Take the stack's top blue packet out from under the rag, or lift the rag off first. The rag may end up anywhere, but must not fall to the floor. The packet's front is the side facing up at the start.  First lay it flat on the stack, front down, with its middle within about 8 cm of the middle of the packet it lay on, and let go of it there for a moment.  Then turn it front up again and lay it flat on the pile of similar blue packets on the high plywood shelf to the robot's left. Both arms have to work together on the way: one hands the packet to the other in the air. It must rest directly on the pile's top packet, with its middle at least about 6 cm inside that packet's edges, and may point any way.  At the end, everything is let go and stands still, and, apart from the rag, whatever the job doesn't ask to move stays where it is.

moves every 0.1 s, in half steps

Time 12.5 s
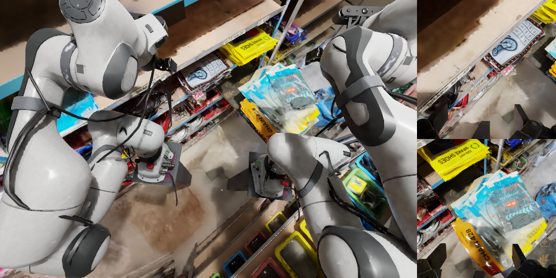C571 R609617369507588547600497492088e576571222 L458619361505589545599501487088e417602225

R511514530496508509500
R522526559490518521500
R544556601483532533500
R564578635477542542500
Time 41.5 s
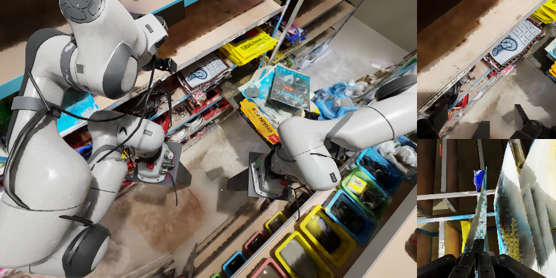C571 R665725382484508598494599491003e659601310 L458619361505589545599501487088e417602225

R503576505506494480498
R501564504499496488514
R500556502493496489507
R500550500488496491518
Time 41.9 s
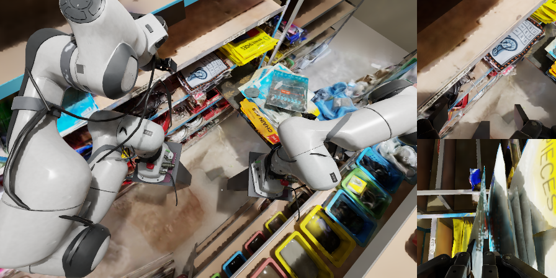C571 R666732382483510598498599490013e660607312 L458619361505589545599501487088e417602225

R502548501483498490509
R502544501481498490523
R505540503477500491513
R507532503481502490516
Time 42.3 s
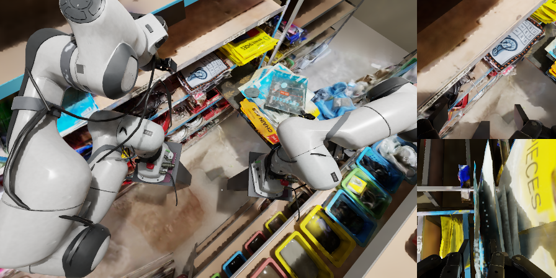C571 R665737382481518596502598482034e659606314 L458619361505589545599501487088e417602225

R507524503484504493507
R492516483491504496500
R477514464493506497500
R467512448495506497500
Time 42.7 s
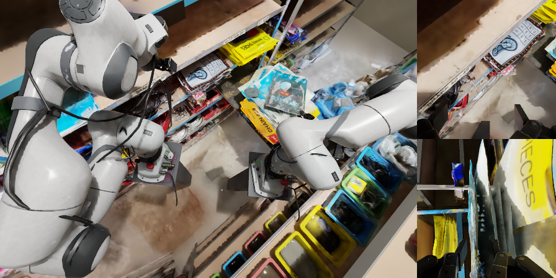C571 R663739381480523595503597477039e658605316 L458619361505589545599501487088e417602225

R459510440497506497500
R463506447499504496500
R469500456503504495500
R481496472503504495500
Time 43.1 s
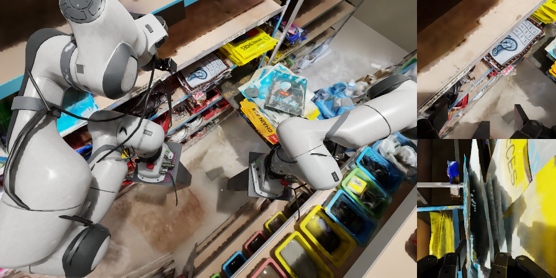C571 R658740374481525595502597475039e658604315 L458619361505589545599501487088e417602225

R490494482505502495500
R495494489503502495500
R499494494503502495500
R499496494503502495500
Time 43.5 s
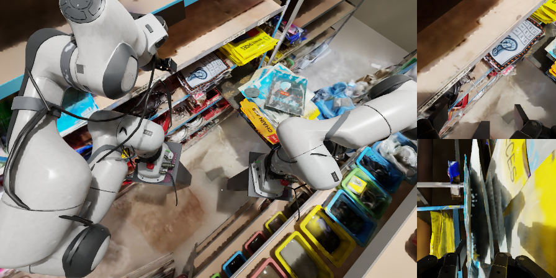C571 R657740373482525595502597475039e658603314 L458619361505589545599501487088e417602225

R499498494503500495500
R501500494
R501500494
hold
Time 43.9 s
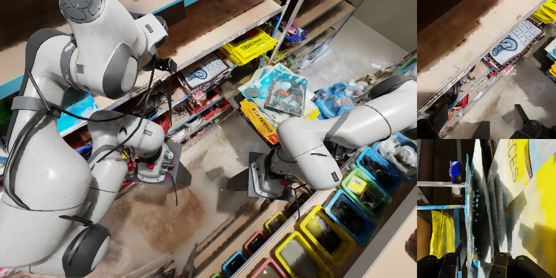C571 R657739372482525595504597476039e658603314 L458619361505589545599501487088e417602225

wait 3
R500504502
R500504502
R500504502
R500504502
R500504502
R507504513
R513504522
R523504538
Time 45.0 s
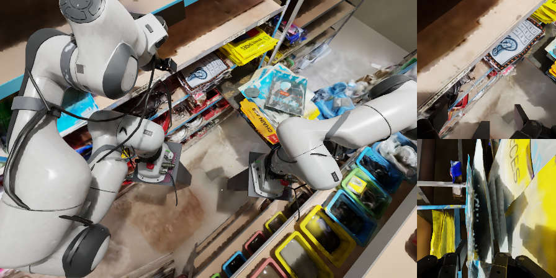C571 R658739373482524595505597477039e658603314 L458619361505589545599501487088e417602225

R530504550
R536508559
R540512565
R534516556495502503500
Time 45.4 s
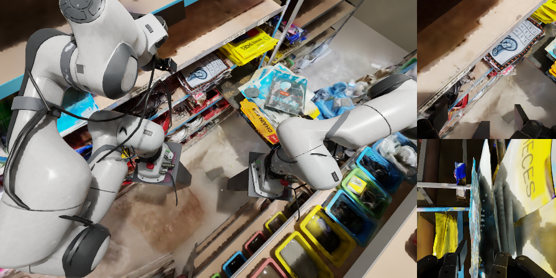C571 R662737379482522596506598479039e658604315 L458619361505589545599501487088e417602225

R527518545495502503500
R519512528501504504487
R514506517508504506487
R512498509512504507478
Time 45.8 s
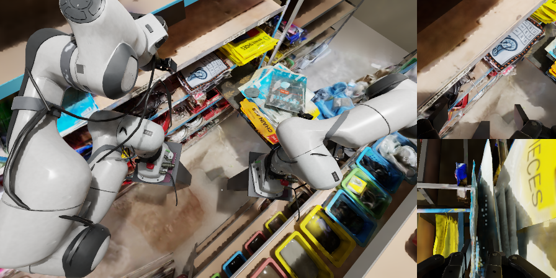C571 R663737383481520596506598481025e658605316 L458619361505589545599501487088e417602225

R513490505516504509487
R513486501520504508477
R512484499520502508487
R508472500518500506487
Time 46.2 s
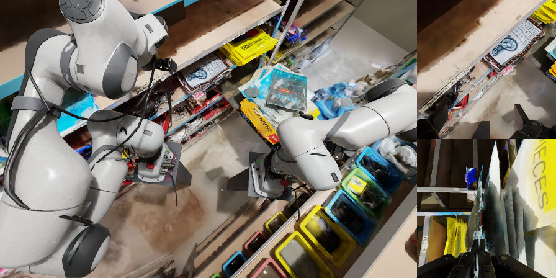C571 R664735382483511598502599490003e659608314 L458619361505589545599501487088e417602225

R505462503513498503500
R505458505509498502500
R502454508507496503500
R500460508504496501500
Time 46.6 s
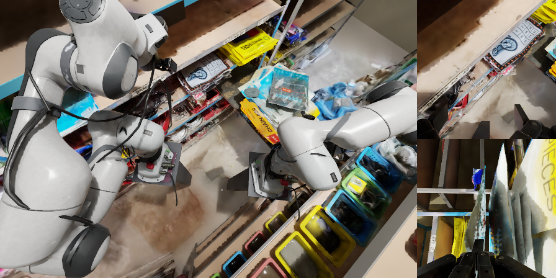C571 R665732382484506598502600494002e660609312 L458619361505589545599501487088e417602225

R499466506
R497472505
R497476503
R494478501
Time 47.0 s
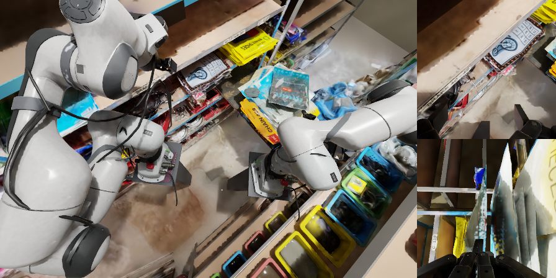C571 R665730382483506598502600495001e660608312 L458619361505589545599501487088e417602225

R496480501
R500486500
R502492500
hold
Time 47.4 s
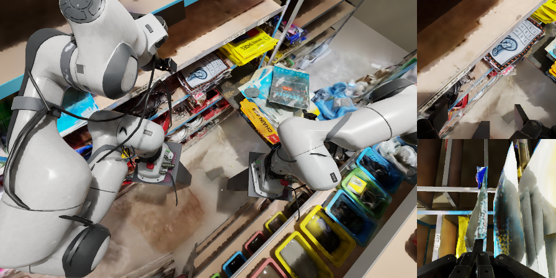C571 R665727382482505598501600495001e660606312 L458619361505589545599501487088e417602225

hold
R498506500
R499506502
R500506502
R500506502
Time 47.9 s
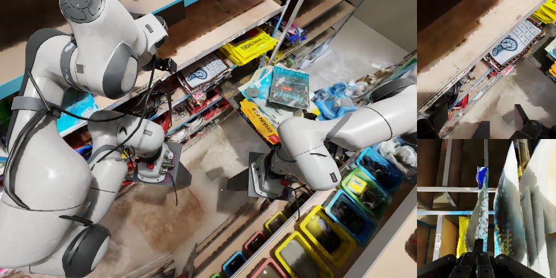C571 R665727382482505598501600495001e660605311 L458619361505589545599501487088e417602225

R500506500
R500506500
R502506500
R502506500
R502506500
R502506500
R500504502
R500504502
R500504502
hold
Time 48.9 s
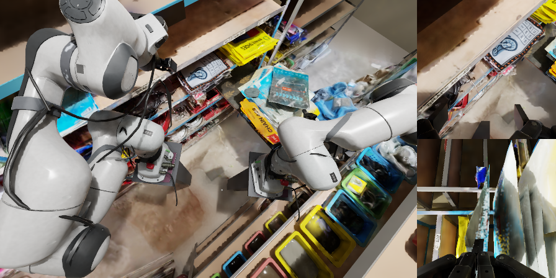C571 R665728382482505598501600495002e660605312 L458619361505589545599501487088e417602225

hold
hold
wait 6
R496502491
R492506483
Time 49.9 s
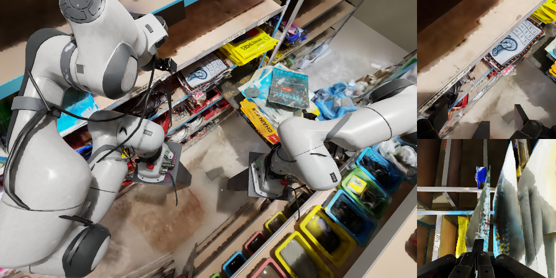C571 R665728383482505598501600495002e660606311 L458619361505589545599501487088e417602225

R487512472
R483516461
R483522461
R486526466500500498498
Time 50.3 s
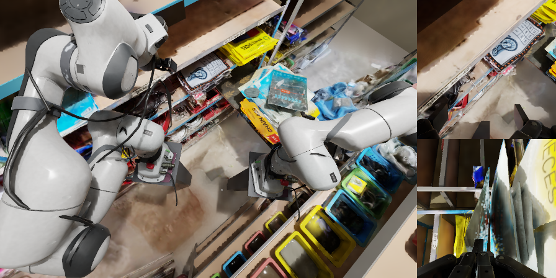C571 R663731380482507598500600493001e660608311 L458619361505589545599501487088e417602225

R490528476497500497514
R492528483493500496508
R497528488486498493520
R500528492482498492511
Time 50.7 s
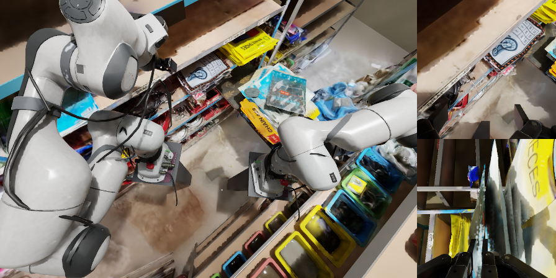C571 R662735377483510598500600490017e661610311 L458619361505589545599501487088e417602225

R501526496478498493526
R501522498475500491516
R504514499478500493521
R501508498480502494513
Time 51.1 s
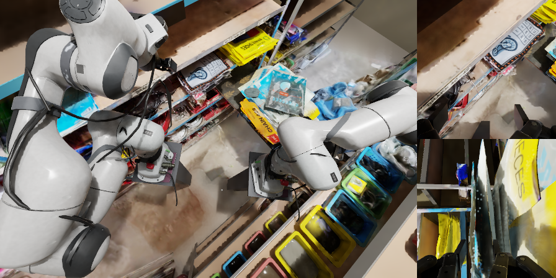C571 R662740378481518596503598482043e660609313 L458619361505589545599501487088e417602225

R501500494485502497505
R500498490489504498500
R502496489492504500500
R502496489492506500500
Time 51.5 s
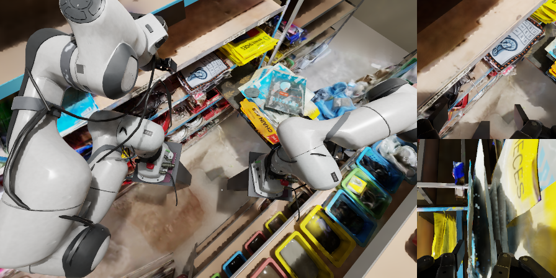C571 R662740378481521596505598480045e659607314 L458619361505589545599501487088e417602225

R502494489492506500500
R500494492492504500500
R498494492494502499500
R499492496
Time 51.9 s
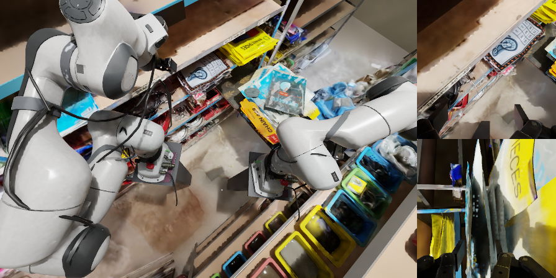C571 R662740377482524596504597477045e658606315 L458619361505589545599501487088e417602225

R500494500
hold
hold
hold
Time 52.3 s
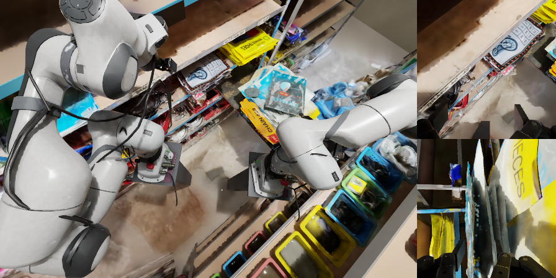C571 R662739377483525595504597476045e658604315 L458619361505589545599501487088e417602225

R502504500
R500504500
R500504500
R500504500
R500504500
R500504500
R504504507
R506504515
R511504528
R513504540
R515506546
R515508548
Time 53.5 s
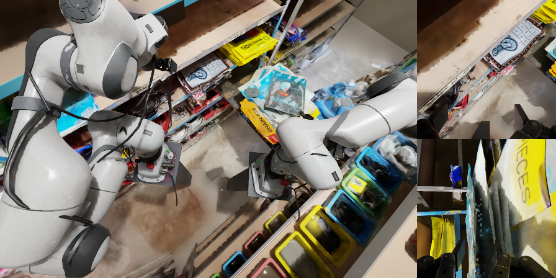C571 R663739381483524596504597476045e657604316 L458619361505589545599501487088e417602225

R510508535
R507508523
R507502511509500502485
R507494504515502503485
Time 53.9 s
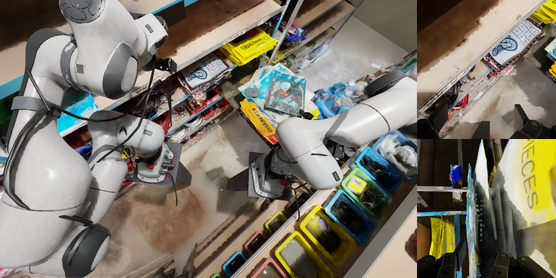C571 R664739384482524595504597476037e657604317 L458619361505589545599501487088e417602225

R506486501519502504474
R508480498526500504484
R507476496528500504472
R505474495529498501481
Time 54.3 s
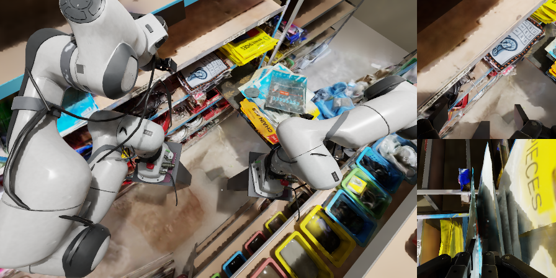C571 R665736384484515598501599485010e658607316 L458619361505589545599501487088e417602225

R501462496525496500488
R499460494518496498492
R497454497514494497493
R496450499512494497493
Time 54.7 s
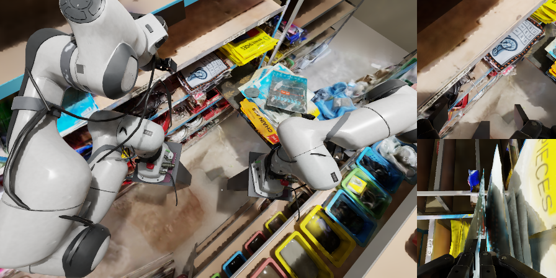C571 R666733383485509598499600491006e660608314 L458619361505589545599501487088e417602225

R494454501509494496494
R494458501509496496494
R491464498510496498494
R489468496508496498494
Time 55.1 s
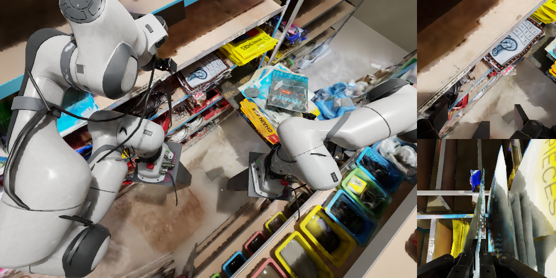C571 R666732383484509598500600491006e659607313 L458619361505589545599501487088e417602225

R489470496508496498494
R489470496508496498494
R493472497508496498494
R497480497505498497494
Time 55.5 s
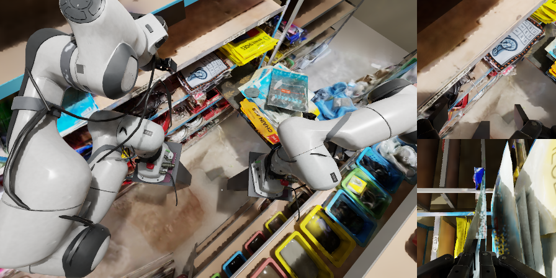C571 R665729383483506598500600494006e660606312 L458619361505589545599501487088e417602225

R500488498
hold
hold
R497504503
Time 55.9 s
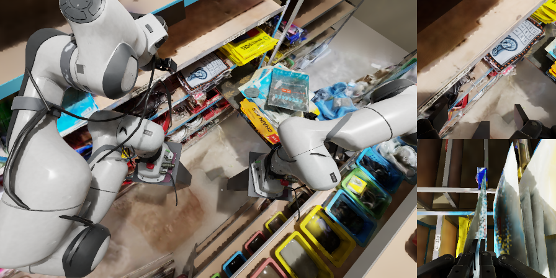C571 R665727383483505598501600495006e660606311 L458619361505589545599501487088e417602225

R499504502
R500504500
R500504500
R500504500
R500504500
R500504500
R500504500
R500474500496498519494 L506488509508502506500
R498442500495498538494 L513478520518502514500
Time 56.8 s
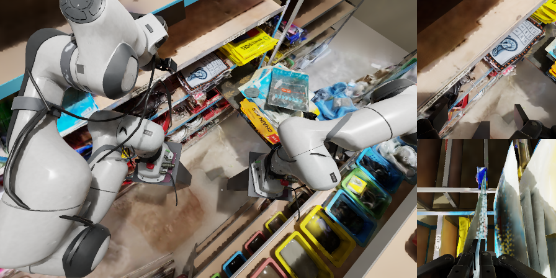C571 R665727383482505598498600495006e659604311 L459618361504589546599502487088e417602225

R496396501490494564494 L520462534530504524500
R494358501486492579494 L527450545538504532500
R490334500480488591494 L537444545544506537500e497492503
R485324499477486594494 L544444541544508539500e491488506
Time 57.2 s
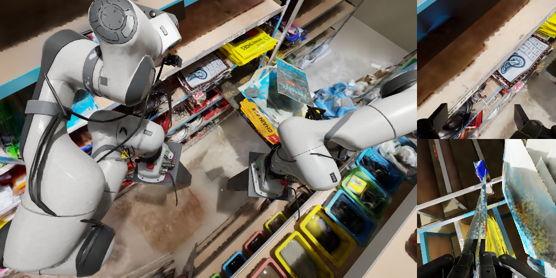C571 R664710384476502597462592488006e655592310 L462611367493578562597520486088e419603224

R479326499473482595494 L556446536542512538500
R473332498471480595494 L565450534540514538500
R467340499466478594494 L573456532540514538500
R463348500464478593494 L579460529538514538500
